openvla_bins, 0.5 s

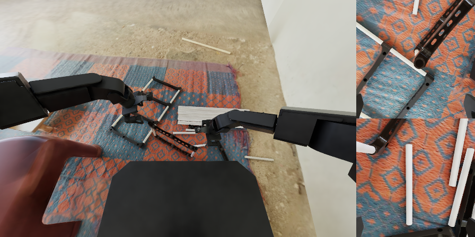R 156 103 649, -27 49 83, -11 -87 48, 99. L -177 -25 542, 25 45 86, 17 85 -49, 99. Base. Camera 771, 0 -49 -87

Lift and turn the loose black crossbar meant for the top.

129 134 129 127 128 126 255 128 128 128 128 128 128 252 128 128 128
